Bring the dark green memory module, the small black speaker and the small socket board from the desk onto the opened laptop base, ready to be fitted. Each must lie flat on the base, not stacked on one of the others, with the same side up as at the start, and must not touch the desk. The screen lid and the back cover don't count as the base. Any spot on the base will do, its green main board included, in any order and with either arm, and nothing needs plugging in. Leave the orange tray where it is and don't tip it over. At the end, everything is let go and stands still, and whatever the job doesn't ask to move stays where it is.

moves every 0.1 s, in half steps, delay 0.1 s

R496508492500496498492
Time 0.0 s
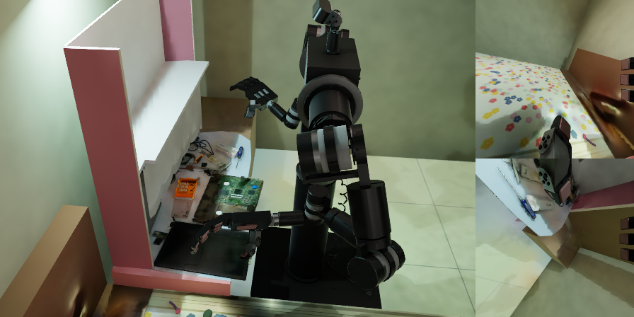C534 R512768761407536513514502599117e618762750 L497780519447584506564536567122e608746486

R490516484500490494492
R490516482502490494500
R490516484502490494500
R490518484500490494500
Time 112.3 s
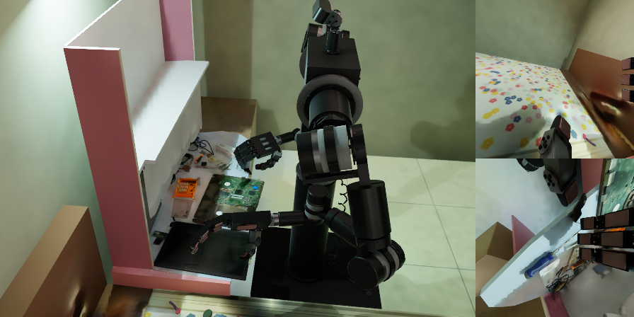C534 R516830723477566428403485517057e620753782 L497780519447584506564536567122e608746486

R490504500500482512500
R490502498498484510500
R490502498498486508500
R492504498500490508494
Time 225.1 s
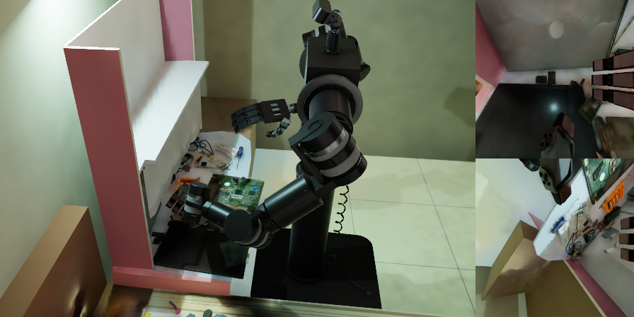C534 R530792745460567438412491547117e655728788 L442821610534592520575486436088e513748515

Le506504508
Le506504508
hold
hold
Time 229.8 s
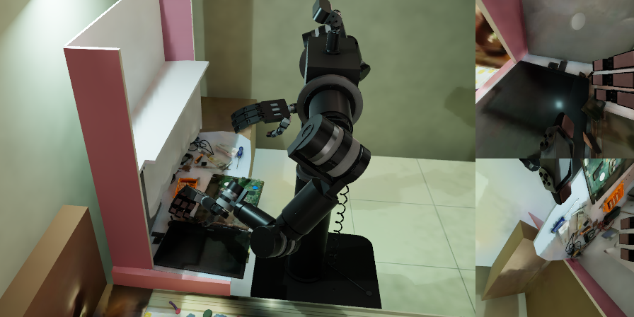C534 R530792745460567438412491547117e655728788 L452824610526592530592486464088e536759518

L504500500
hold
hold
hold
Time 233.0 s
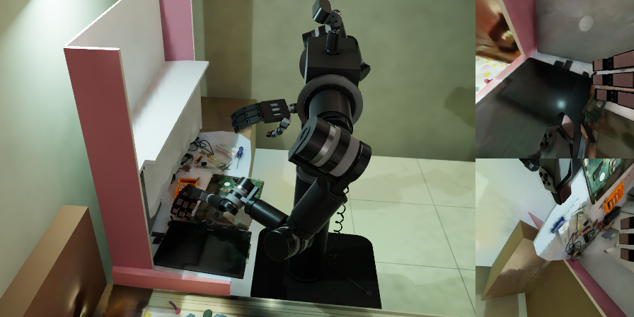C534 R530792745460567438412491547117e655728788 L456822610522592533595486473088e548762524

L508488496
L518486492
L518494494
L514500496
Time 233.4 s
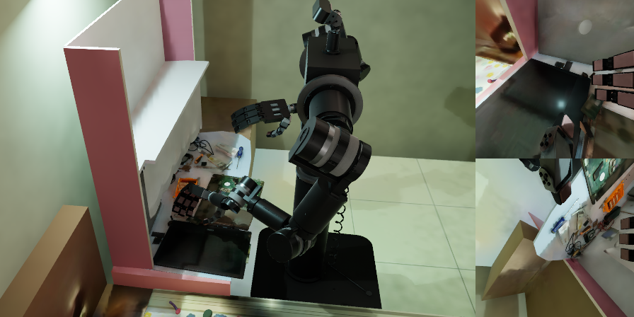C534 R530792745460567438412491547117e655728788 L458819609522592533595486473088e551762524

L512500496
L510500496
L508500496
L508500496
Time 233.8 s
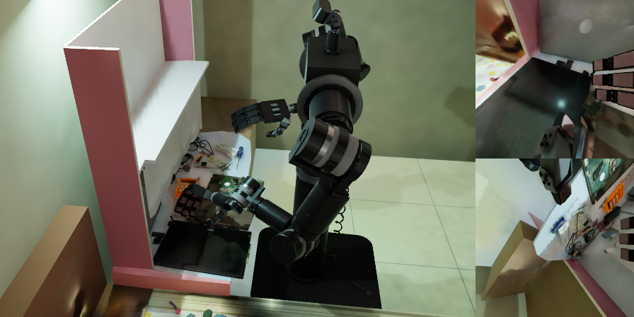C534 R530792745460567438412491547117e655728788 L460819608522592533595486473088e553763523

L506500498
L506500498
L506500498
L506502498
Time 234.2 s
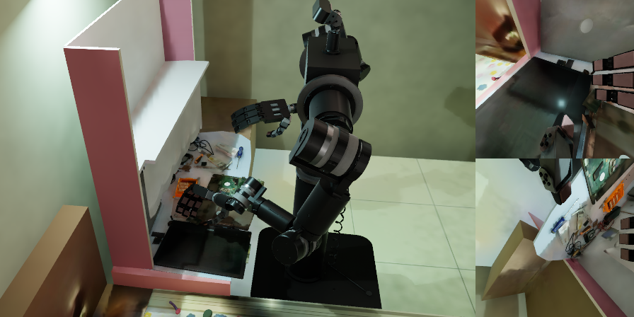C534 R530792745460567438412491547117e655728788 L462819608522592533595486473088e555763523

L506500498
L504500498
L504500498
L504500498
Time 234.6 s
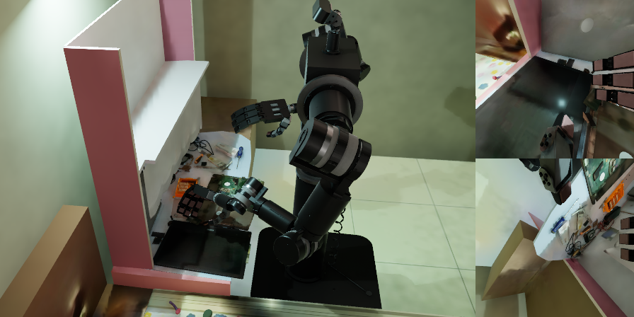C534 R530792745460567438412491547117e655728788 L463819608522592533595486473088e556763522

L504500498
L504500498
L504500498
L504500500
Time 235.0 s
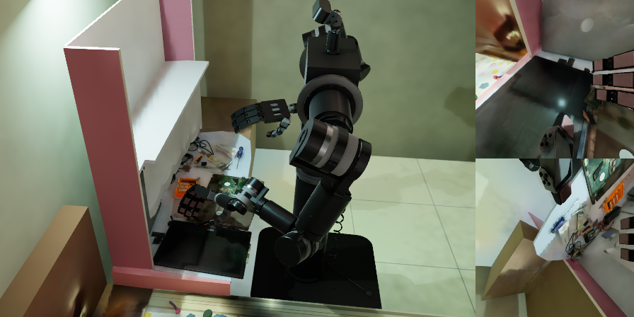C534 R530792745460567438412491547117e655728788 L464819607522592533595486473088e557763522

L504502500
L504502498
L506500498
hold
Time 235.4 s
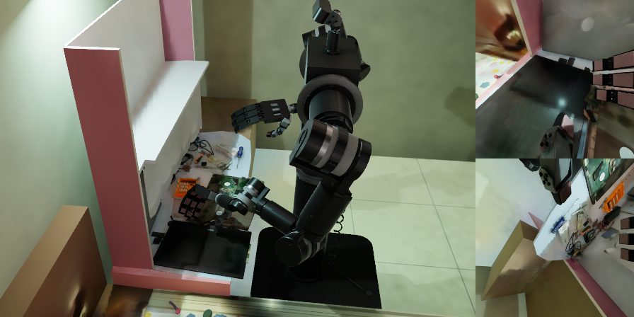C534 R530792745460567438412491547117e655728788 L465819607522592533595486473088e557763522

hold
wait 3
L500508500
L500516500
L500516500
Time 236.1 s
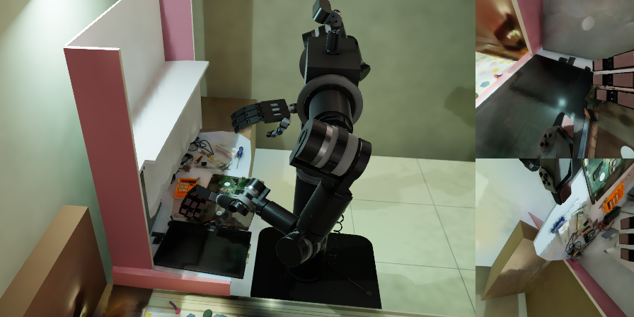C534 R530792745460567438412491547117e655728788 L465820607522592533595486473088e558763522

L500512500
L502504508
L506500516
L508500518
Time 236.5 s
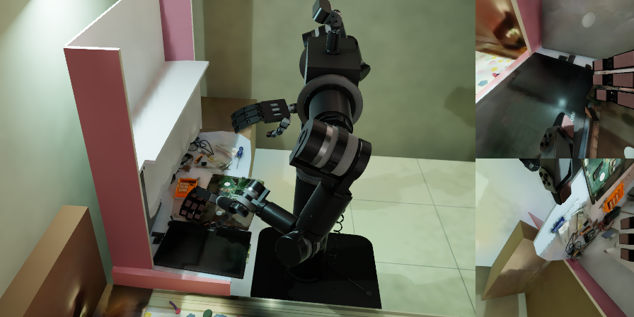C534 R530792745460567438412491547117e655728788 L465822608522592533595486473088e558763522

L506500516
L504498510
L504498508500498500500
L506500510500496500500
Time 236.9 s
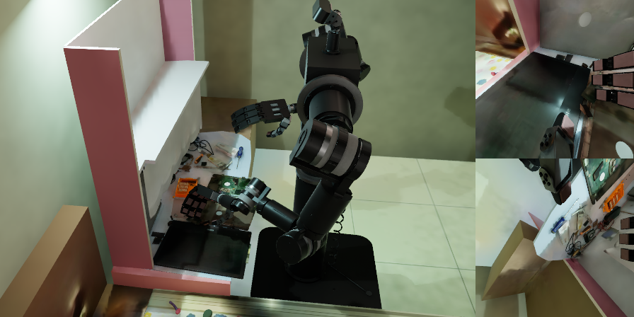C534 R530792745460567438412491547117e655728788 L466822610522592533596486474088e559763525

L506500510
L506500510
L506500510500498500500
L506500508
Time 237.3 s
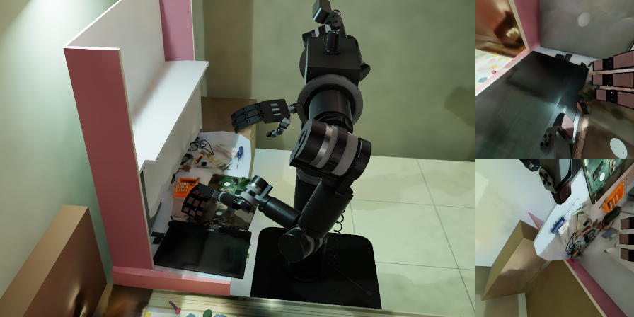C534 R530792745460567438412491547117e655728788 L468822613521592533596487475088e561763528

L504500508
L504500506500498500500
L504500506
L504502506
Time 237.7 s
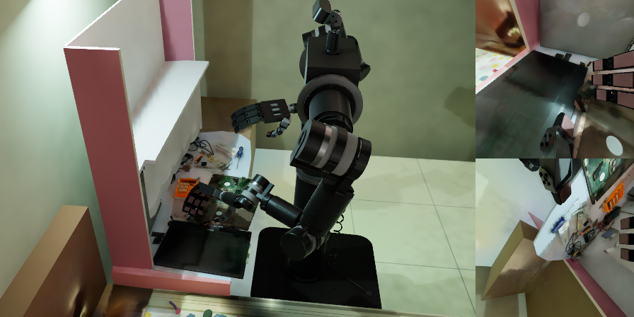C534 R530792745460567438412491547117e655728788 L468822614521592533596487477088e563763531

L502500506
L502500506502498498500
L502500504
L502500502
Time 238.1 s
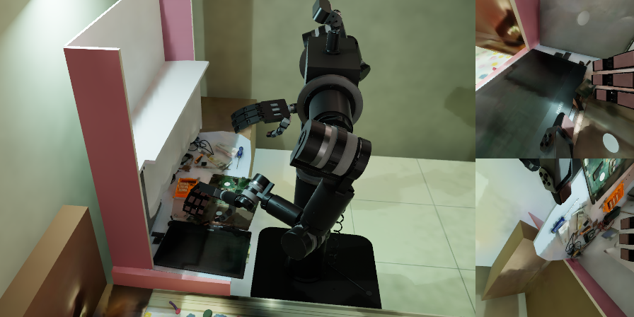C534 R530792745460567438412491547117e655728788 L469822615521592534596486477088e563763532

L502500504
L504500506
L504500504
L502500504500498500500
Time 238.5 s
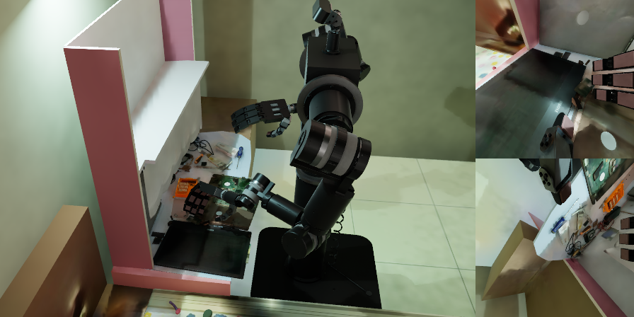C534 R530792745460567438412491547117e655728788 L470822616521592534596486477088e564763533

L502500504
L504500506
L502500504
L502500504
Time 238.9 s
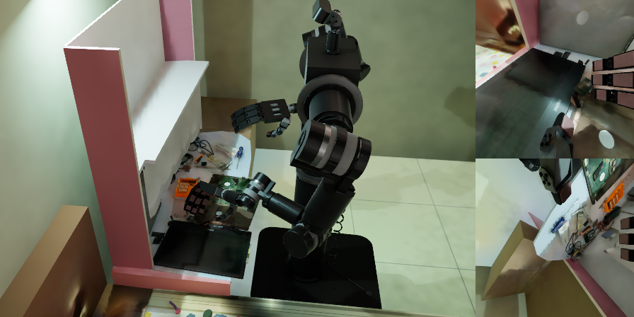C534 R530792745460567438412491547117e655728788 L470822617521592534597486478088e565763534

hold
hold
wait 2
L492490494
L484480488
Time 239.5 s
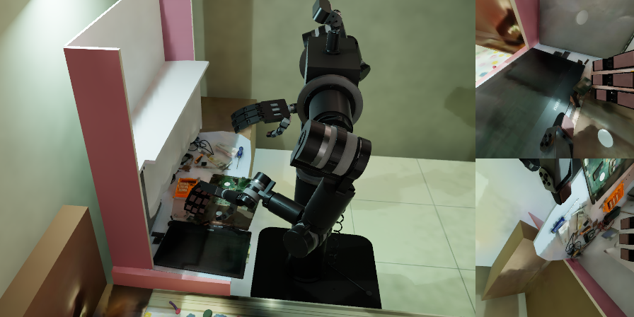C534 R530792745460567438412491547117e655728788 L470822617521592534597486478088e565763534

L478486486500502502500
L476496486500504502500
L478500486498504500500
L486500492
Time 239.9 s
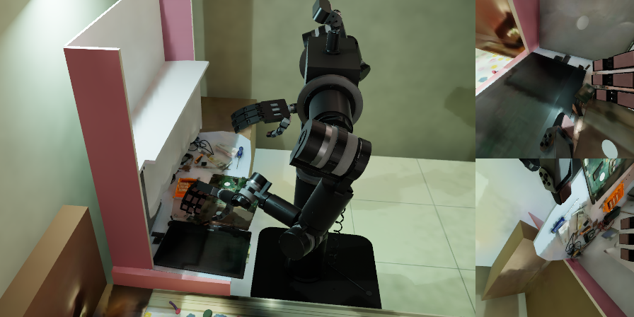C534 R530792745460567438412491547117e655728788 L466820614521592534596486477088e561763531

L486500494
L484500492500504500500
L484498490
L484498490
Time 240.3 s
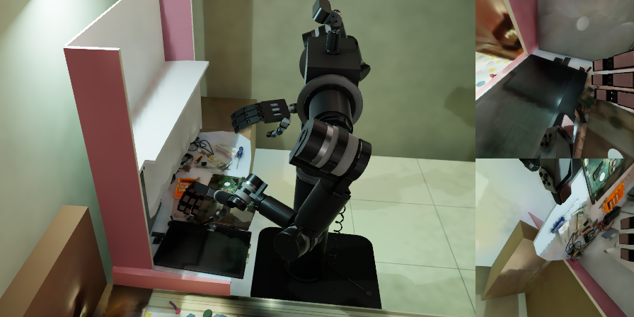C534 R530792745460567438412491547117e655728788 L463820612522592533596486475088e556763529

L490500496
L490500496500502500500
L488500494
L488500492
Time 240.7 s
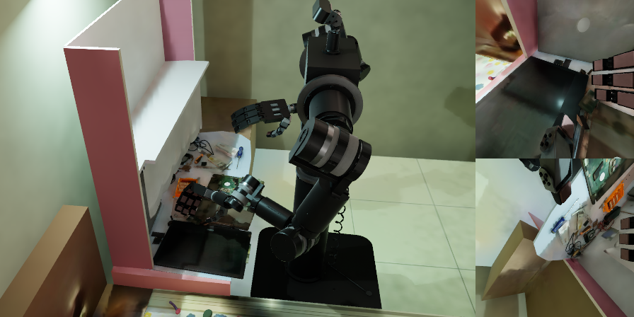C534 R530792745460567438412491547117e655728788 L460819611522592533595486474088e553763527

L492500494500502500500
L492500496
L490500496
L492500496500502500500
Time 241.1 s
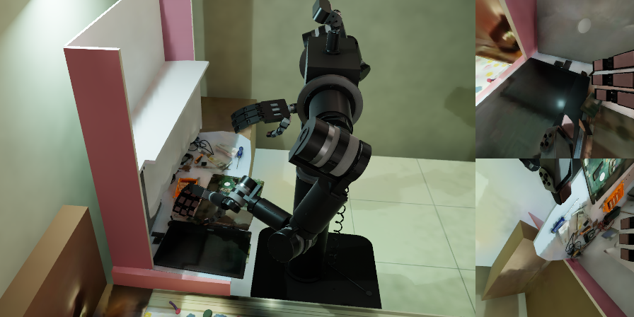C534 R530792745460567438412491547117e655728788 L458819610523592533595486473088e551762525

L494500496
L496500498
L496502498
L496502498
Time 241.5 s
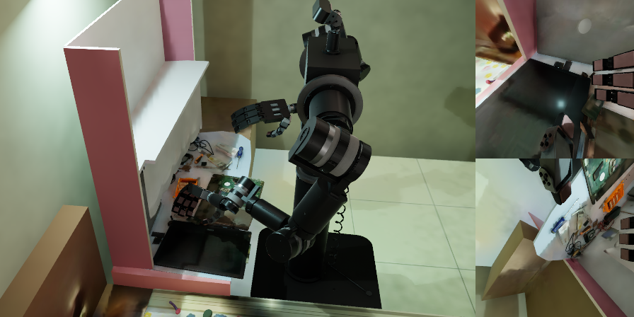C534 R530792745460567438412491547117e655728788 L457820609523592532595486472088e549762524

L496502498
L496502498
L498502498500502500500
L498502498
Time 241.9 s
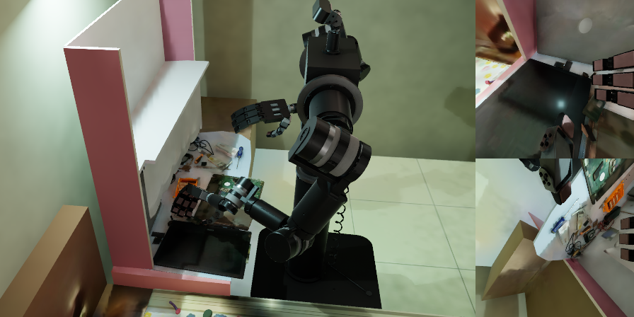C534 R530792745460567438412491547117e655728788 L456820609523592532595486472088e548762524

L496502498
L496504498
L496504498
L496502498
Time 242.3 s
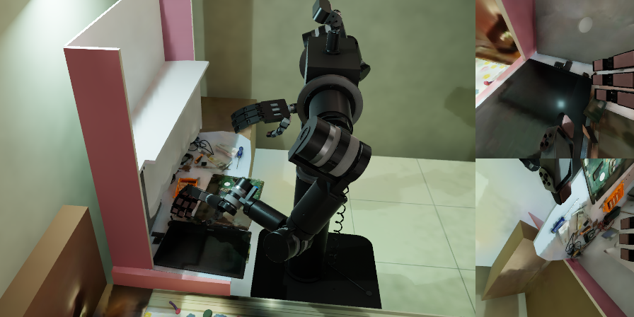C534 R530792745460567438412491547117e655728788 L455821608523592532595486471088e547762523

L496502498
L496502498
hold
hold
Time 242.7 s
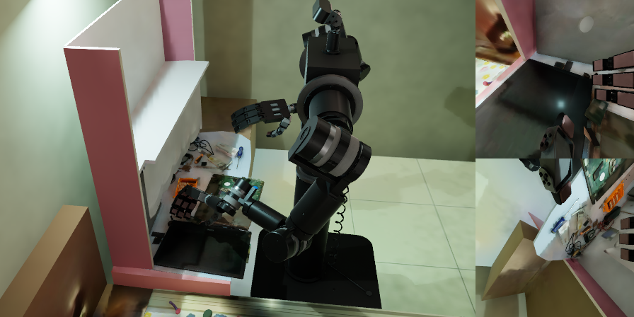C534 R530792745460567438412491547117e655728788 L455821608523592532595486471088e546762522

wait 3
L502502500
L502504500
L502504502
L504504502
hold
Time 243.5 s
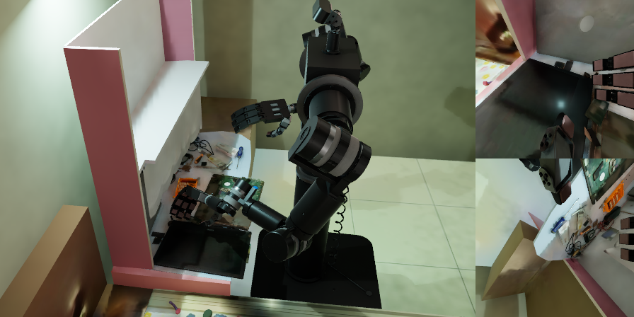C534 R530792745460567438412491547117e655728788 L455822608523592532595486471088e546762522

L502504500
L500504500
L500504500
L500504500
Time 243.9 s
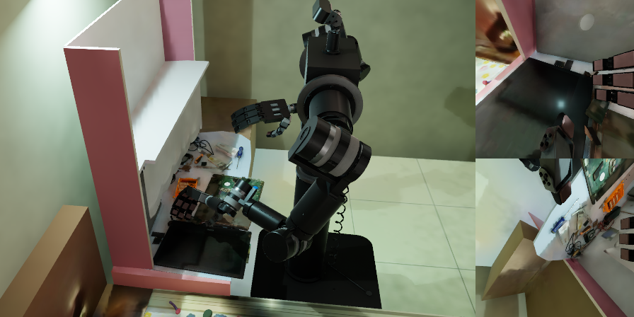C534 R530792745460567438412491547117e655728788 L455823608523592532595486471088e546762522

L500504500
L500504500
L500504500
L500506500
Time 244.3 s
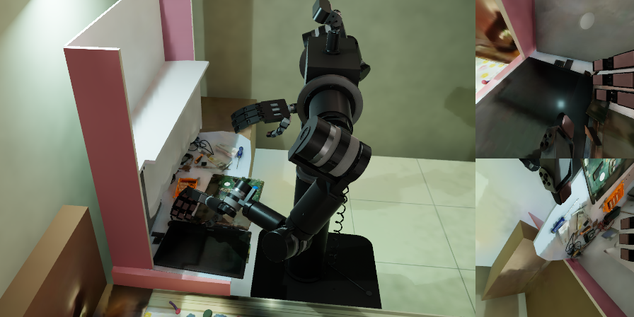C534 R530792745460567438412491547117e655728788 L455823608523592532595486471088e546762522

L502504500
L500500500
L500500500
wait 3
L500502500
L504502498
L508500496
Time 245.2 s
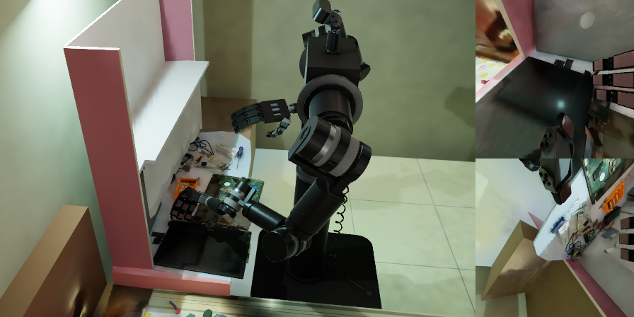C534 R530792745460567438412491547117e655728788 L455824608523592532595486471088e546762522

L510500494
L510500496
L508500502500498500500
L506500504500496500500
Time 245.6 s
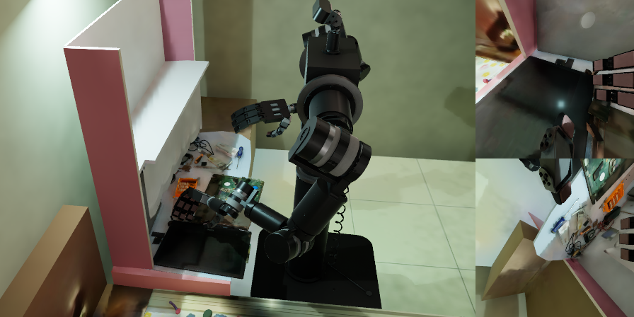C534 R530792745460567438412491547117e655728788 L457824607523592532595486471088e548762522

L504502504
L504502506500496500500
L504500506
L504500506
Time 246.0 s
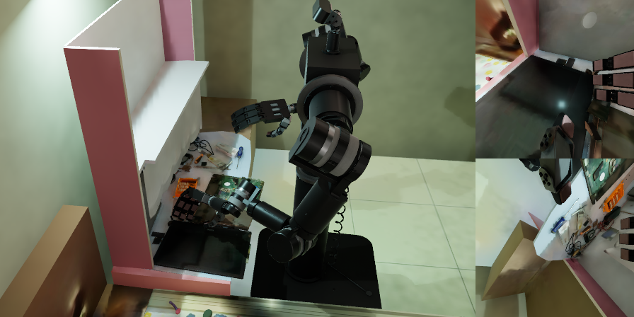C534 R530792745460567438412491547117e655728788 L458824608522592533596487474088e551763524

L504500504500498500500
L504502504
L504502506500496498500
L504500504
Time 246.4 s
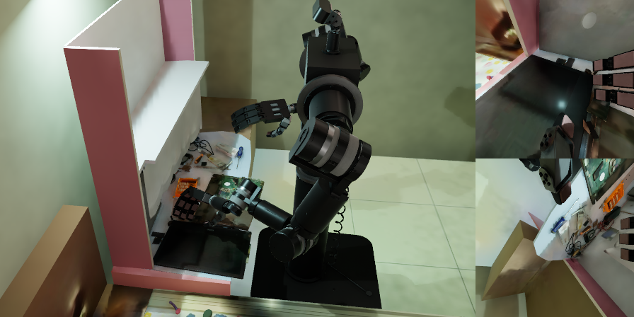C534 R530792745460567438412491547117e655728788 L458824609521592533596487476088e552763526

L504500504
L502502504500498500500
L502502504
L504500506502498500500
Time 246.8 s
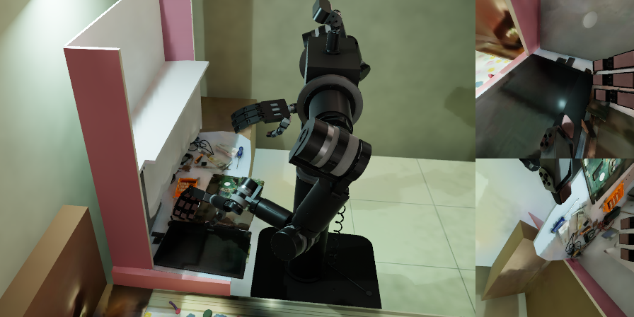C534 R530792745460567438412491547117e655728788 L458824610521592533596486478088e554763529

L504500506
L504502504500498500500
L504500504
L504500502
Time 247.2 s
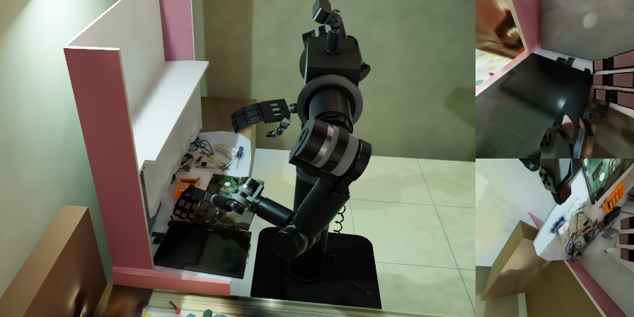C534 R530792745460567438412491547117e655728788 L459824611520592534597487479088e555763530

hold
hold
hold
L506502508500486500500
L512502514500474500500
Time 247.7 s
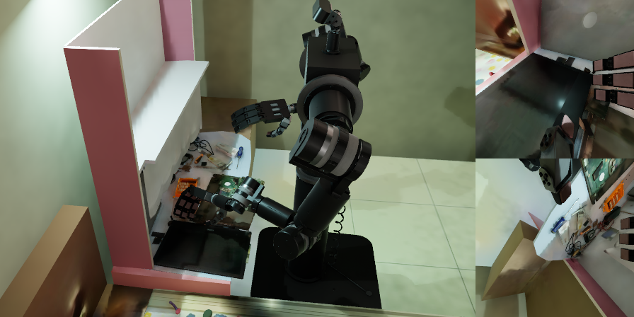C534 R530792745460567438412491547117e655728788 L459824611519592534597487481088e558762533

L520500520500474498500
L520500518500474498500
L512498512502486498500
L506496506
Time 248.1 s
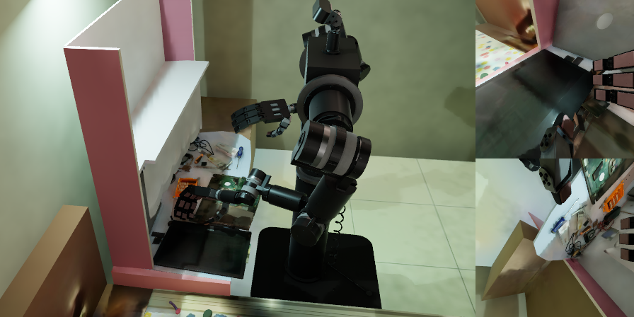C534 R530792745460567438412491547117e655728788 L462823614513592537599486500088e570758551

L500494500e510490520
L498492500e512488524
L502492504
L500492502
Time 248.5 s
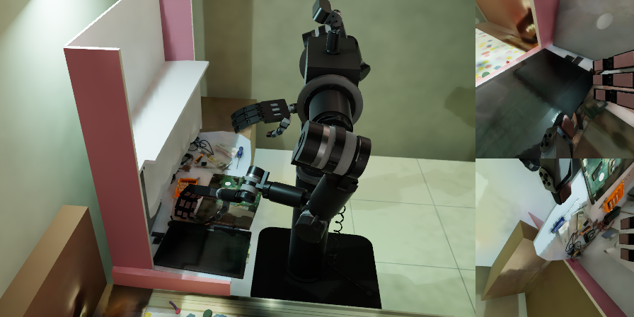C534 R530792745460567438412491547117e655728788 L462822614513592538599486500088e572756554

L498492500
L498492500
L508490502
L516486502
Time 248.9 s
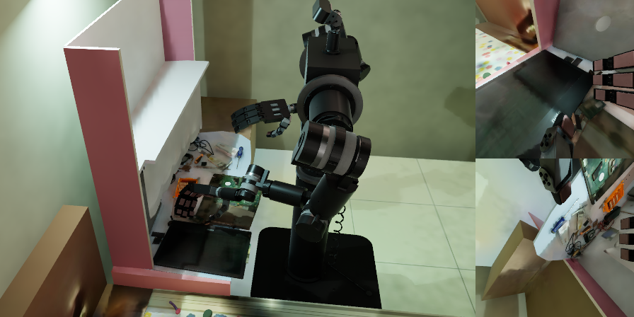C534 R530792745460567438412491547117e655728788 L463820614513592538599486500088e573756555

L516492502e522490518
L512500502e518490516
L512500504
L510500502
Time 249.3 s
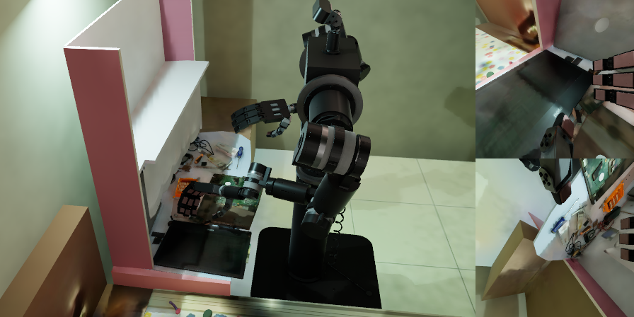C534 R530792745460567438412491547117e655728788 L466819615513592538599486500088e576754558

L508500502
L508500502
L506500500
L504500500
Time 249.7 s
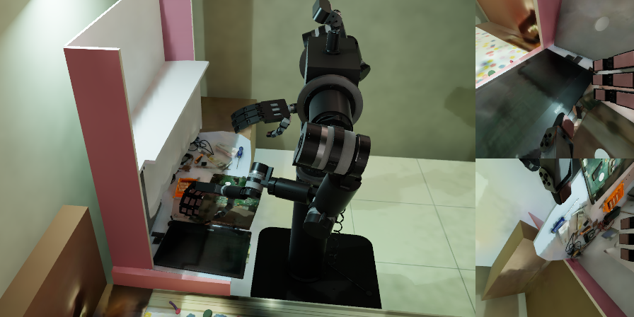C534 R530792745460567438412491547117e655728788 L468819615513592538599485500088e578754558

L504500502
L504500502e508494510
L504500500e510492510
L506500502
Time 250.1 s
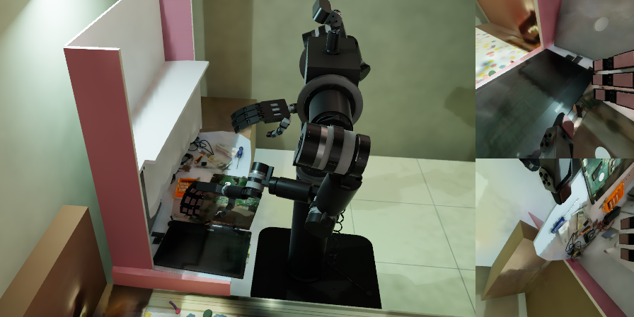C534 R530792745460567438412491547117e655728788 L468819615513592538599486500088e579753559

L506500502
L504500500
L504500500
L504500502
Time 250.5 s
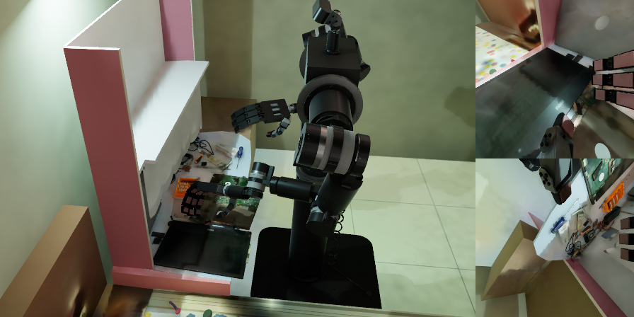C534 R530792745460567438412491547117e655728788 L470819616513592538599485500088e581753560

L504500502
L504500500
L504500500
L504500500
